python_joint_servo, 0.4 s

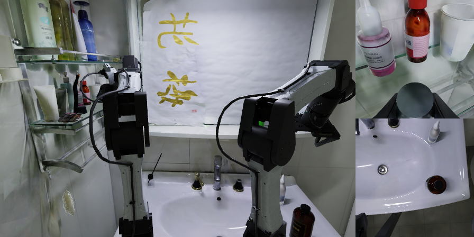R joints -54 78 97 -91 -21 -48, 194 -326 419, 46 -1 -89, -6 -100 -1, 98. L joints 15 85 98 -39 -47 -19, 349 381 536, 41 86 -31, 90 -43 -1, 30. Camera -402 19 665, 96 7 -28, 7 -100 -1
right.servo_j([-0.947, 1.365, 1.689, -1.593, -0.374, -0.834])
right.gripper.move(0.098)
left.servo_j([0.255, 1.487, 1.705, -0.676, -0.817, -0.331])
left.gripper.move(0.030)

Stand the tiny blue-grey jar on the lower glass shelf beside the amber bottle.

left.servo_j([0.385, 1.602, 1.737, -0.502, -0.657, -0.238])
left.gripper.move(0.000)
